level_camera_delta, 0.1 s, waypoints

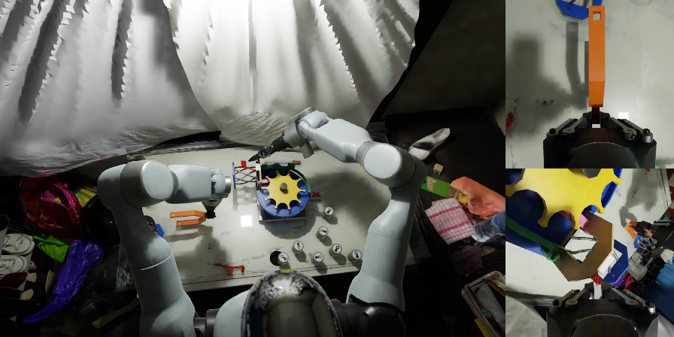R -8 1023 572, -74 67 -9, -47 -60 -64, 11. L -181 1149 386, -18 98 -2, -11 0 99, 12. Camera 1230, 0 89 46, 100 0 0

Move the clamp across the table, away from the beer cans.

R500500500500500501499 L503502497499504499488
